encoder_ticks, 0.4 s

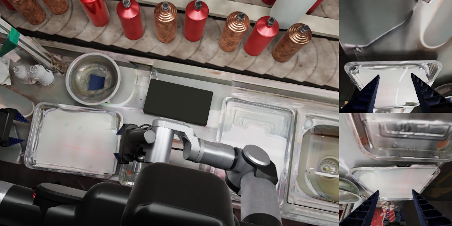R joints -53 -12 63 -107 -47 73 84, 195 199 83, -4 51 -86, -99 -11 -2, 65. L joints -12 102 -60 -72 148 55 46, 174 548 58, 2 -26 -97, 100 8 0, 65. Camera 142 1 1076, 20 4 -98, 20 -98 0
1444,1914,2766,835,1515,2876,3002,65,1911,3213,1368,1230,3736,2677,2572,65

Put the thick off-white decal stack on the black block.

1435,1914,2788,871,1512,2842,3006,65,1911,3214,1368,1231,3737,2680,2573,65
